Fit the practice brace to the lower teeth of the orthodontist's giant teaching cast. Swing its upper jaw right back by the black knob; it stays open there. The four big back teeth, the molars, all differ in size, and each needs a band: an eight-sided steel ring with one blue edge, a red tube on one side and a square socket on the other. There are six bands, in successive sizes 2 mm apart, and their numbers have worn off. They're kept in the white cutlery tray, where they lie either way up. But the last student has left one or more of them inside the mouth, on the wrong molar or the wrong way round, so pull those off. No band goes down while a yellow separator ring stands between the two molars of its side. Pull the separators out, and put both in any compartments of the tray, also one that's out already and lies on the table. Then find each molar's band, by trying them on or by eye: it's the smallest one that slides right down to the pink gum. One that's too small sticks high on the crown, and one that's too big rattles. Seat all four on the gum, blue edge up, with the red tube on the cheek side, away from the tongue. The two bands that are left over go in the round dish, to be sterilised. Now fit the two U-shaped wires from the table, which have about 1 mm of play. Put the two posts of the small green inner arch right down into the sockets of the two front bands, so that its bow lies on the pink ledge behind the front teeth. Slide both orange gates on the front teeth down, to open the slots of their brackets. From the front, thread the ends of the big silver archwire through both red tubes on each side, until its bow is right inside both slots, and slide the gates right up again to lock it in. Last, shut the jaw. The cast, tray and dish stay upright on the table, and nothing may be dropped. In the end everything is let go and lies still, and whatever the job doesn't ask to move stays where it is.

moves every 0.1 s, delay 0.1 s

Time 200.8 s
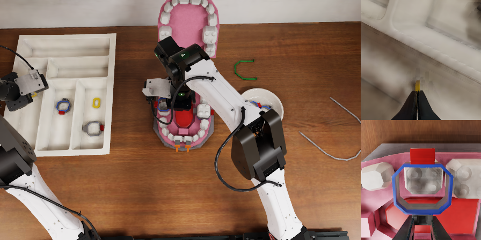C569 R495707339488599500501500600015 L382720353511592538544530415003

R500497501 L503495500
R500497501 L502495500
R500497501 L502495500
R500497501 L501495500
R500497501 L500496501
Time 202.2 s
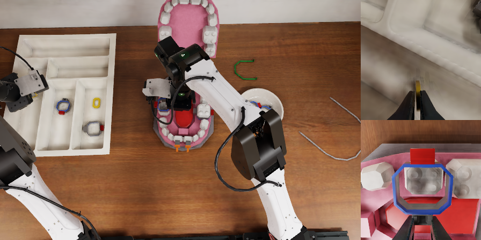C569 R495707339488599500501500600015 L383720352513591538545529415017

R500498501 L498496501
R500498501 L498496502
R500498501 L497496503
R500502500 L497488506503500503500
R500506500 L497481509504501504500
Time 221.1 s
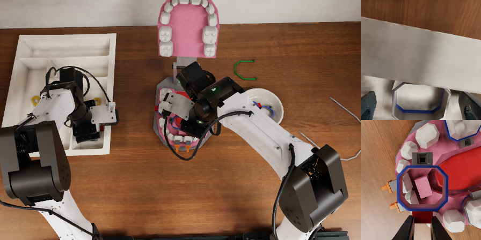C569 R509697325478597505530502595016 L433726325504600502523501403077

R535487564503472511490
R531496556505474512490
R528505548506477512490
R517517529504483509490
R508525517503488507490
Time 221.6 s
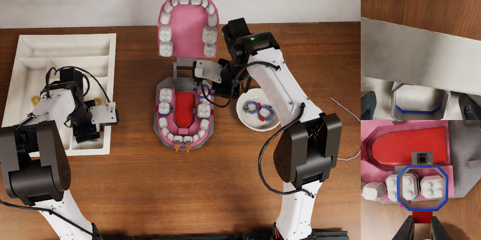C569 R525697347469595502508501600016 L433726325504600502523501403077

R502525509502493506490
R501526502499496505490
R501520499497498504490
R502513499497499504490
R501508500497499504490
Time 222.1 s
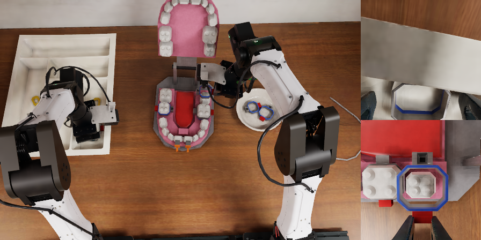C569 R525703349467594503503497600016 L433726325504600501523500403077

R500507500498499504490
R500507501498499503490
R500507500498499503490
R500506500498499503490
R499503500
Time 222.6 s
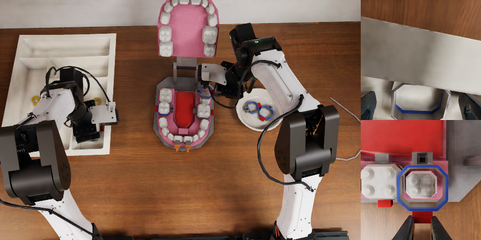C569 R526705349465594502502499600016 L433726325504600501523500403077

hold
hold
hold
hold
hold
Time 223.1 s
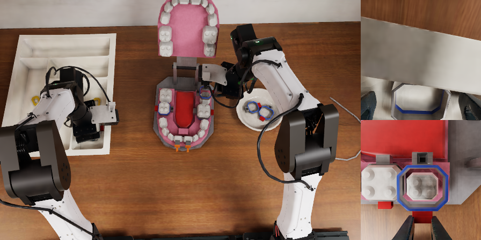C569 R525705349464593501502500600016 L433726325504600501523500403077

L500500500500500500460
L500500500501500500460
L501500499500500500480
L502500497500500499489
L501500498500500499489
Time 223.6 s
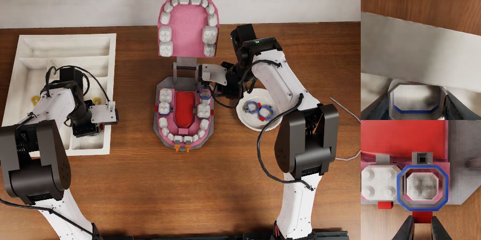C569 R525705349464593501502500600016 L432726326503600502523501403047

L501500497500500499489
R501504500500500499490 L502494502502500500490
R502509499499500498490 L503488507504501500490
R502513499 L501473509505501500490
R502516498 L499458512507500501490
R502513497 L504436511507498500490
R502508496 L508418513509495501490
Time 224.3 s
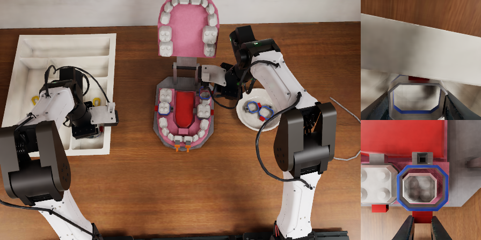C569 R525708349464593501502500600016 L433721323504600496523495403047

R502505497 L531426504510485501490
R502504498 L553444493511476501490
R502503498 L569464479508469499490
R502504497 L571476468505464498490
R502503498 L569483466503461497490
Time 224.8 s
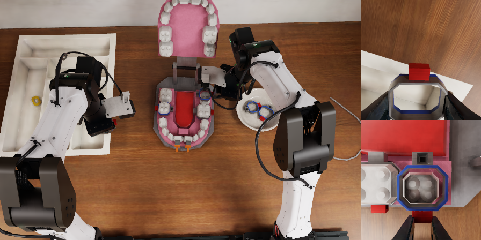C569 R525709349464593500502500600016 L454703317504600503543501409047

R501502499 L568485467504460497490
L568489467503460497490
L568492467502460497490
L568497468502460498490
L568500469501460498490
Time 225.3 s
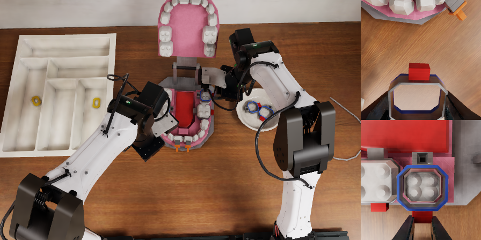C569 R526710349465594500502500600016 L486702301503600502573499431047

L568505469501460499490
L568509471500459500490
L561512481503462499490
L554515489505466497490
L533519497505474497490
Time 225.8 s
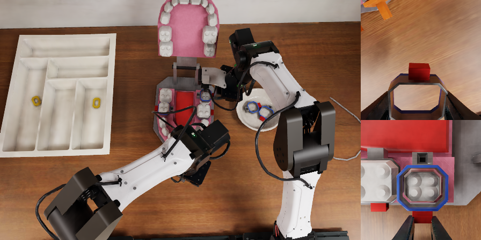C569 R526710349465594500502500600016 L511711287499600499593500464047

L520522502504482498490
L509522505504489499490
L501525502502494501490
L500522500502497501490
L501518501
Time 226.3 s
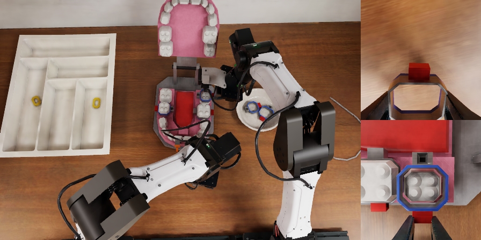C569 R526710349465594500502500600016 L516722287501600501598499478047

L501513502
L501511502
L501506502
L502502502
L501501502
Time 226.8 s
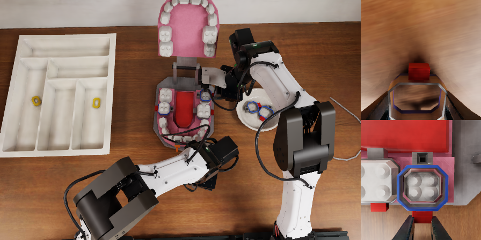C569 R526710349465594500502500600016 L516727287501600501598499479047

hold
hold
hold
hold
hold
hold
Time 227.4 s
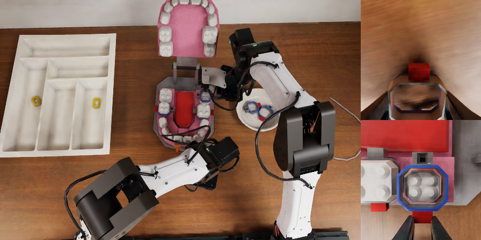C569 R526710349465594500502500600016 L516727287501600503598500479047

hold
hold
L499500500500500500527
L499501500500500500527
L499500500500500500516
